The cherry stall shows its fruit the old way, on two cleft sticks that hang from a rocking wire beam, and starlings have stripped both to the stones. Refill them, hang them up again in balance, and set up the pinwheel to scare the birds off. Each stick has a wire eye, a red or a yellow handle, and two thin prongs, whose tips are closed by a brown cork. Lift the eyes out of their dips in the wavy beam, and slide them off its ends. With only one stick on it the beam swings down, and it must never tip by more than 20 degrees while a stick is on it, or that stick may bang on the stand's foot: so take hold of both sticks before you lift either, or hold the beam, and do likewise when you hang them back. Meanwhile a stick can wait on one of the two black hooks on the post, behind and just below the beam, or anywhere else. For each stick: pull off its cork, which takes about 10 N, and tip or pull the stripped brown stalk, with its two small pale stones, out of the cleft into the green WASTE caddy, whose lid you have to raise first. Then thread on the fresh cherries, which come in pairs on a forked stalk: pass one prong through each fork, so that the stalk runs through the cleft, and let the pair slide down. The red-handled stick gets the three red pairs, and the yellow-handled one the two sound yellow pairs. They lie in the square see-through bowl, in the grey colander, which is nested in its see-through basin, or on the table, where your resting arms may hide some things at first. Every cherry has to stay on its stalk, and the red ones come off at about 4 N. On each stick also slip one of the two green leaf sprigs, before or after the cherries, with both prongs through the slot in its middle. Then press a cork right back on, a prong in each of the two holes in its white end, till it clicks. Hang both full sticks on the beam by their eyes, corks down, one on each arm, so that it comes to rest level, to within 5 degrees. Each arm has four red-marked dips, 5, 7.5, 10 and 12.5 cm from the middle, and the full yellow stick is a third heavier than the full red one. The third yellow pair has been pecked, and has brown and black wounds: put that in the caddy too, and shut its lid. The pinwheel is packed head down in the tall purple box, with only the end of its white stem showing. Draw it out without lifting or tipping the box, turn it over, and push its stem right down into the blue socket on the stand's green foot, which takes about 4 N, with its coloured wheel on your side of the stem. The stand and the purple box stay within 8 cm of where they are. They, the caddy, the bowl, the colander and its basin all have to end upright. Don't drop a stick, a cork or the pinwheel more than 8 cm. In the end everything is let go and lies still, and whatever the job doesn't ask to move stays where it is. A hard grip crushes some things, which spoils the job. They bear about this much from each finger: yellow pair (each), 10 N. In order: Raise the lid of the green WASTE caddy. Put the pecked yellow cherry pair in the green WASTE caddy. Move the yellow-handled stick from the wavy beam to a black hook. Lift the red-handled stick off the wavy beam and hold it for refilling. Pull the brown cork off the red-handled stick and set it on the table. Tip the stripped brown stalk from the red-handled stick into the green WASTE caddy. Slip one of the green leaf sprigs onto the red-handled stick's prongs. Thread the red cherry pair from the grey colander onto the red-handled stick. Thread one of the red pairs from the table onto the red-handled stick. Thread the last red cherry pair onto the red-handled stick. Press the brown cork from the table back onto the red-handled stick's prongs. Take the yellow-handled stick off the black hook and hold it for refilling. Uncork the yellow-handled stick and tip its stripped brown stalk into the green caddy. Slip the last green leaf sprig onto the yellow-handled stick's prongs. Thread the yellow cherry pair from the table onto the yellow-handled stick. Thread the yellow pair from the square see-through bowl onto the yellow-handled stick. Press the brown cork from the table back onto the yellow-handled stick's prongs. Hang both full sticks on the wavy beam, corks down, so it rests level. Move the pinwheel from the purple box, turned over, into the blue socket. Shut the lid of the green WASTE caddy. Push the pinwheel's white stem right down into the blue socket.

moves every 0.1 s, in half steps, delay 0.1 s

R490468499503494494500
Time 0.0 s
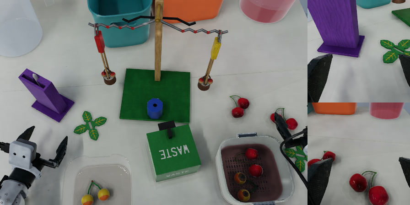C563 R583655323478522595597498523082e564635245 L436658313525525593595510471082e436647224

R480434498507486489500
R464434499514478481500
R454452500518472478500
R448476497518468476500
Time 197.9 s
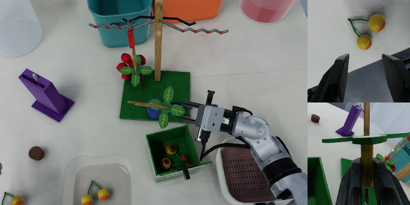C563 R509640317406514532522451585012e563625260 L413657269500600499590499457040e414591232

L497506492
L497504494
L498502496
hold
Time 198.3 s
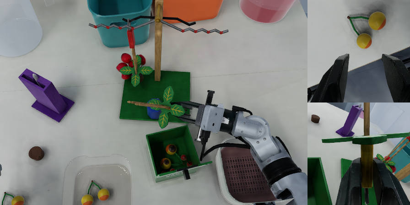C563 R508640317406514532522451585012e563625260 L413658269500600498590499457040e414591232

hold
L500532498
L500562498
L504568500
L502560504
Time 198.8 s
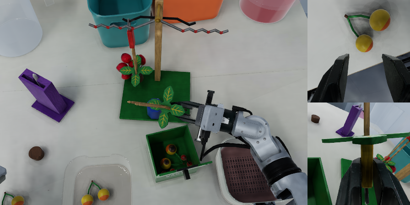C563 R508640317406514532522451585012e563625260 L413666267500600496590498457040e414593234

L499556506
L499538506502500498495
L499516506502500500495
L500500504502500500494
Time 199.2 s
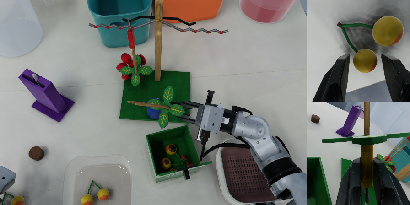C563 R508640317406514532522451585012e563625260 L413673268500600497590498457036e413596237

L502500500500500500494
L502498500500500500494
L502498500500500500494
L500500500500500500494
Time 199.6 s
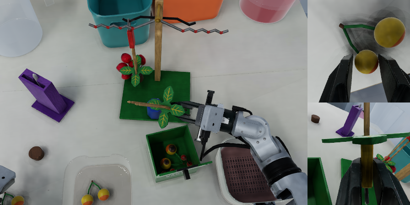C563 R508640317406514532522451585012e563625260 L413673268500600497590498457028e413596237

L500500502500500500495
hold
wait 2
L502450502502502500507
L504402502
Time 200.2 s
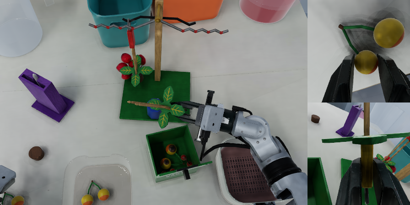C563 R508640317406514532522451585012e563625260 L413671268501600497591498458027e413595236

L527384514512514497500
L550398523519524494500
L567418532525534492500
L575428539527536492500
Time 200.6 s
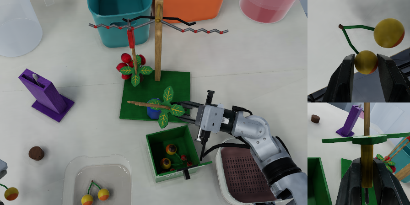C563 R508640317406514532522451585012e563625260 L420652272505600507585500448027e414590230

L577434541529538493500
L579434541531538491500
L579434541531536489500
L581434541531536489500
